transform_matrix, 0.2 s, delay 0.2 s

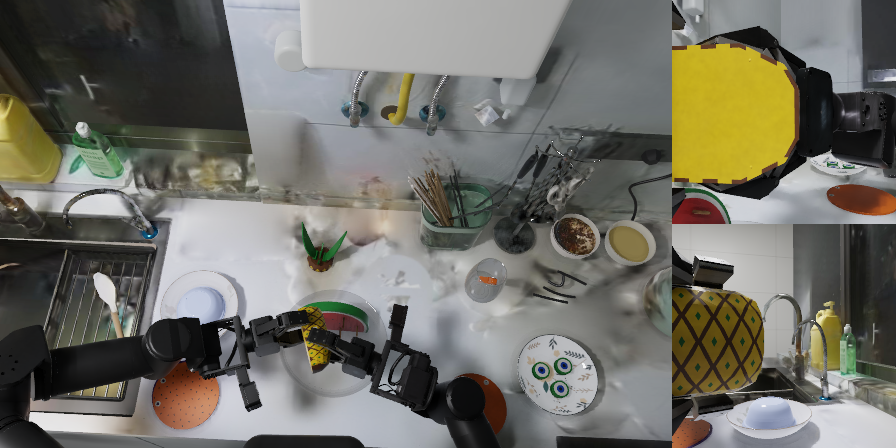R 338 13 184, 30 96 0, -1 0 -100, 82. L 371 8 187, 30 -95 0, 0 0 -100, 105. Camera 52 -26 1252, 45 0 -89, 5 -100 2
right matrix: 0.955 -0.006 0.296 0.338 -0.296 0.000 0.955 0.013 -0.006 -1.000 -0.002 0.184; gripper: 0.082
left matrix: -0.953 -0.003 0.304 0.371 -0.304 0.001 -0.953 0.008 0.003 -1.000 -0.002 0.187; gripper: 0.105

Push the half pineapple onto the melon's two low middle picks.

right matrix: 0.955 0.002 0.296 0.336 -0.296 -0.007 0.955 0.007 0.004 -1.000 -0.006 0.185; gripper: 0.041
left matrix: -0.954 0.009 0.300 0.367 -0.300 0.007 -0.954 0.021 -0.010 -1.000 -0.004 0.185
